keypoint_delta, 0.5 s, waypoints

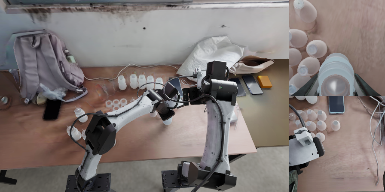R 216 608 393, 0 88 48, 100 -2 4, 98. L 119 802 420, 38 90 19, 41 2 -91, 38. Camera 933, -1 83 55, 100 1 0

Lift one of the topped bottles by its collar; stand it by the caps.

R500500500 L499518496494502496501505488
